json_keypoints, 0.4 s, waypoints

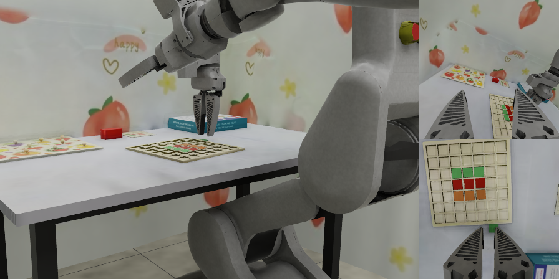R 561 -52 32, 0 1 -100, 99 11 0, 28. L 369 240 207, 94 -4 -34, 8 -94 34, 119. Camera -440 707 230, 78 -60 -18, -61 -79 1
{"right": {"points": [561.6, -53.4, 152.4, 537.4, -54.7, 32.4, 585.5, -49.4, 32.4]}, "left": {"points": [256.0, 245.0, 247.8, 374.5, 175.1, 230.6, 363.0, 304.8, 183.2]}}

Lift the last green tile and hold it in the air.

{"right": {"points": [576.1, -62.5, 148.6, 551.5, -67.2, 28.7, 600.3, -61.7, 28.5]}}
